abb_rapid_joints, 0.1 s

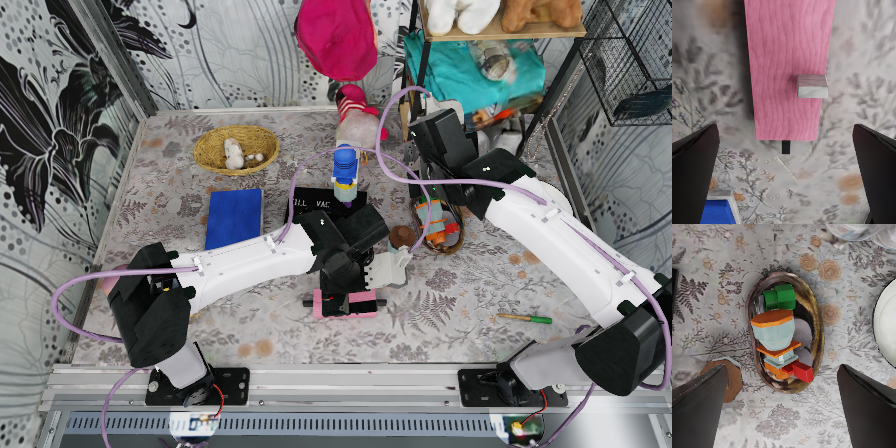R joints 33 84 81 -46 29 17, 343 -167 230, 75 -9 -65, 3 -99 17, 74. L joints -58 97 74 -53 9 30, 170 25 85, 1 -26 -97, -100 -3 0, 89. Camera -117 6 852, 50 3 -86, 1 -100 -3
T_ROB_R: MoveAbsJ [33.2,83.7,80.9,-45.9,29.1,16.6], vmax, fine, tool0;
T_ROB_R: g_MoveTo 74.2;
T_ROB_L: MoveAbsJ [-58.1,97.4,73.8,-52.9,9.0,29.9], vmax, fine, tool0;
T_ROB_L: g_MoveTo 89.5;

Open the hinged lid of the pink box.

T_ROB_R: MoveAbsJ [33.1,83.6,81.2,-46.0,29.0,16.5], vmax, fine, tool0;
T_ROB_R: g_MoveTo 74.3;
T_ROB_L: MoveAbsJ [-58.5,97.7,73.2,-52.1,8.7,30.0], vmax, fine, tool0;
